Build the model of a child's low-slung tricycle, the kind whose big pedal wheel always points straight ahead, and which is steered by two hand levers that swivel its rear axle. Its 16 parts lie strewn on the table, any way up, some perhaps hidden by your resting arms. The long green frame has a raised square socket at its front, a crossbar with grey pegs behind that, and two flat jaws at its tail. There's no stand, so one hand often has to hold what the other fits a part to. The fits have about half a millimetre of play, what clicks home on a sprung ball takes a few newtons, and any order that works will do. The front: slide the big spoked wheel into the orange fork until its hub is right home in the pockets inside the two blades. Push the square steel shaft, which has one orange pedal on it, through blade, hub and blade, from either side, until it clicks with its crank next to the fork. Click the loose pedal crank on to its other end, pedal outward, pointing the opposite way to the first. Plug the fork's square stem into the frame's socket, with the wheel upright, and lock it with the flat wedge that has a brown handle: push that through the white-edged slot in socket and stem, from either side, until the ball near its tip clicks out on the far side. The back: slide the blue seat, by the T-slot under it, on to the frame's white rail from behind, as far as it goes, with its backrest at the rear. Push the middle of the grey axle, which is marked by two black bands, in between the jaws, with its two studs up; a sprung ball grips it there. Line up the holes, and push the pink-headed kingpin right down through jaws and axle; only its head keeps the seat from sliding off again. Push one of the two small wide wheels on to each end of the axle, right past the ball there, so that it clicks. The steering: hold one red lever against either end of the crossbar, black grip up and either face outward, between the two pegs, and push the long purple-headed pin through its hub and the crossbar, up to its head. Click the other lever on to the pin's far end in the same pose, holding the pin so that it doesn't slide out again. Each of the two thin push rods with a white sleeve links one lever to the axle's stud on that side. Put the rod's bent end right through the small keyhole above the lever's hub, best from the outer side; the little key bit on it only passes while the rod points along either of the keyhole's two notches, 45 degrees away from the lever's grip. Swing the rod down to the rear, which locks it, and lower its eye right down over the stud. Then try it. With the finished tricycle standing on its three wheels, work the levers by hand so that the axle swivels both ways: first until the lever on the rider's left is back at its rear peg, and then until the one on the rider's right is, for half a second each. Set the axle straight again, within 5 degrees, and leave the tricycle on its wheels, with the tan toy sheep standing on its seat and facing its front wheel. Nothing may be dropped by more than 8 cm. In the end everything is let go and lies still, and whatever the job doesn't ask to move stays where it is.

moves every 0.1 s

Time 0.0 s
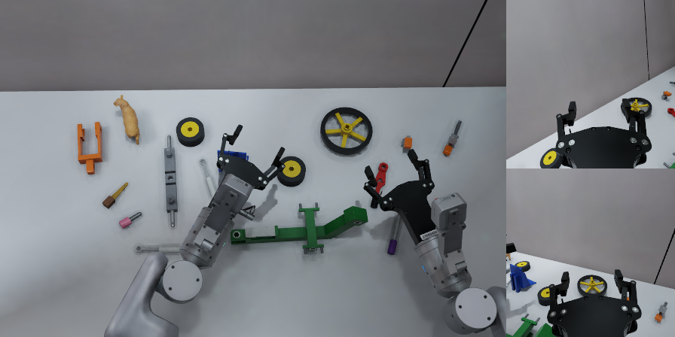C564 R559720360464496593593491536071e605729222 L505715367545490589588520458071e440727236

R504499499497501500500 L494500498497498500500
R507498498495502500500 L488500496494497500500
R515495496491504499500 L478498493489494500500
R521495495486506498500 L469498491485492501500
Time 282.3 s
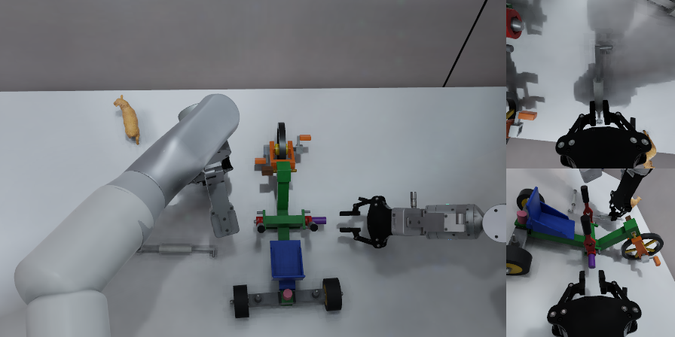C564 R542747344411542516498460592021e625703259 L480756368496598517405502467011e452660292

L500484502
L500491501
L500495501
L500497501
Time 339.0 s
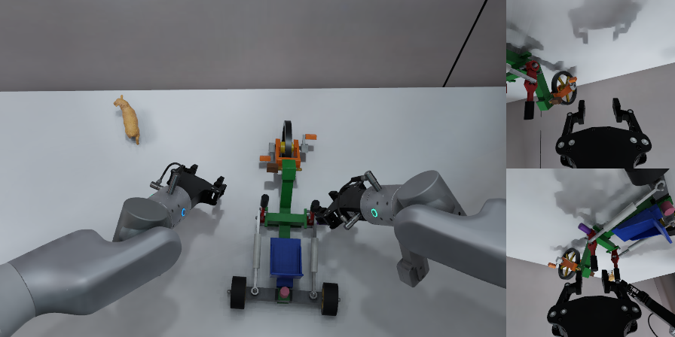C564 R533727344462585537428498430031e620645279 L480733359525572565409496541043e409654267

L477509522499488499500
L477508523499488499500e505510506
L476509524499487499500
L477509522498488499500
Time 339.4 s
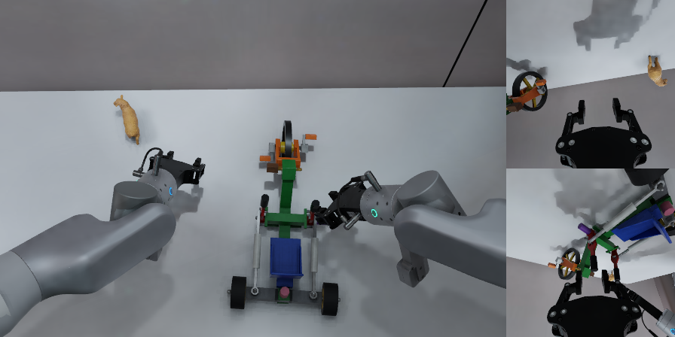C564 R533727344462585537428498430031e620645279 L470736369514572567403498523043e411658269

L478509522498488499500
L476508524499487500500
L477509522499488500500
L478509522499488499500
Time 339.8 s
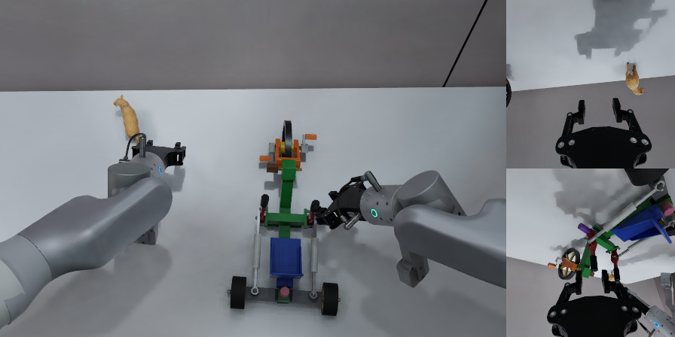C564 R533727344462585537428498430031e620645279 L459739378503574567400499506043e415660273

L476508524499487499500
L477508523499488499500
L480507521499489500500
L483507517499490500500
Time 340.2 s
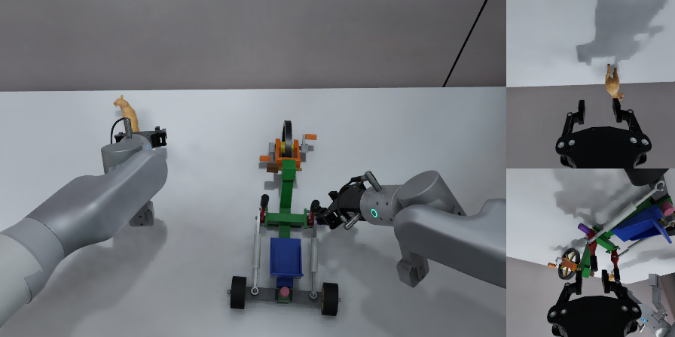C564 R533727344462585537428498430031e620645279 L449742386492575566401500488043e420662278

L488506514499492499500
L489505512499494500500
L491503510499495500500
L496502506500497500500
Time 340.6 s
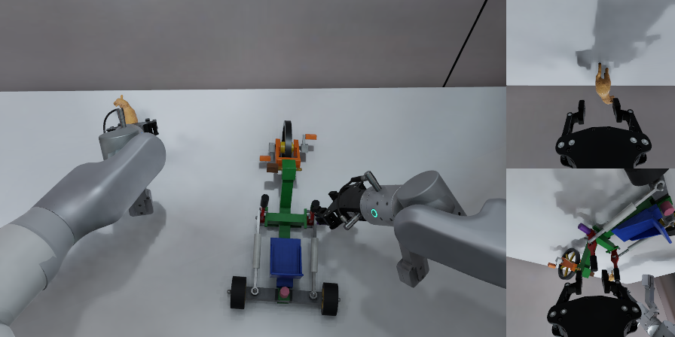C564 R533727344462585537428498430031e620645279 L445744391487576564402500480043e424664281

L497502505500498500500
L497502505500497500500
L496502505500497499500
L497502505500498499500
